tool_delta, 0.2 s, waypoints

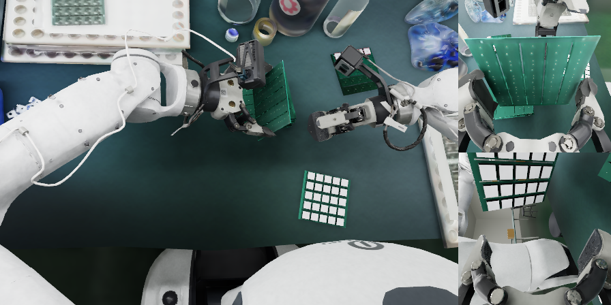R 243 666 211, -95 26 -20, 21 95 22, 119. L 164 652 250, 95 30 5, 6 -2 -100, 109. Camera 859, 13 97 23, 99 -13 0

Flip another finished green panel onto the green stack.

R471521484475481480501 L493487502501471498483
